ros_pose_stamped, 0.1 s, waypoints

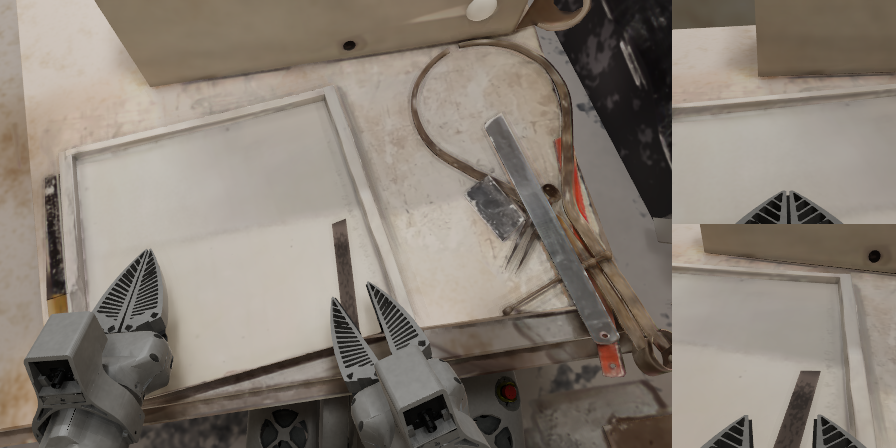R 489 60 83, 75 34 -56, 42 -91 0, 34. L 536 309 74, 86 8 -50, 10 -100 1, 0. Camera 396 63 630, 33 4 -94, 2 -100 -3
right_pose: {position: {x: 0.4891, y: 0.0597, z: 0.0827}, orientation: {x: -0.863, y: -0.190, z: -0.458, w: 0.099}}
right_gripper: {position: 0.0342}
left_pose: {position: {x: 0.5356, y: 0.3089, z: 0.0742}, orientation: {x: -0.864, y: -0.044, z: -0.501, w: 0.021}}
left_gripper: {position: 0.0000}

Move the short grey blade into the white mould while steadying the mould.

finished: true
